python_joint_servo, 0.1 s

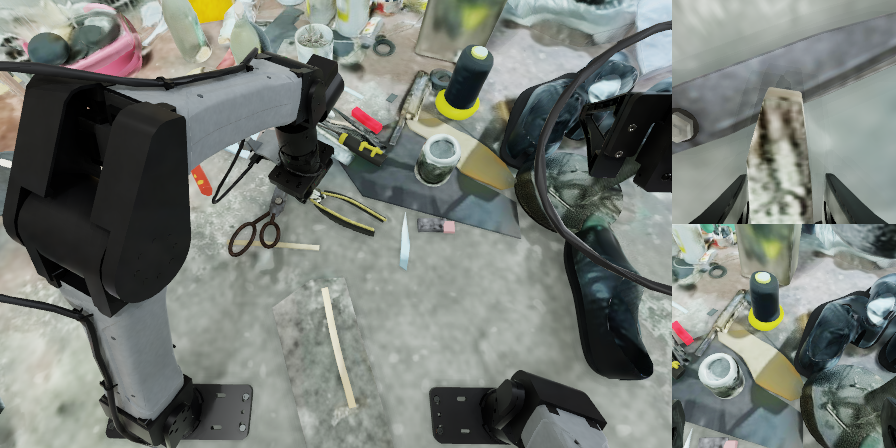R joints -18 51 66 -48 -14 -10, 273 -277 311, 85 -2 -52, -1 -100 2, 98. L joints -25 121 89 -58 0 -85, 358 65 20, -1 0 -100, 87 -49 0, 38. Camera 56 4 551, 40 1 -92, 1 -100 -1
right.servo_j([-0.321, 0.887, 1.147, -0.832, -0.250, -0.181])
right.gripper.move(0.098)
left.servo_j([-0.431, 2.112, 1.554, -1.021, 0.003, -1.485])
left.gripper.move(0.038)

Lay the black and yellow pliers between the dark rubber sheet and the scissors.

left.servo_j([-0.428, 2.165, 1.554, -1.012, 0.014, -1.484])
left.gripper.move(0.056)
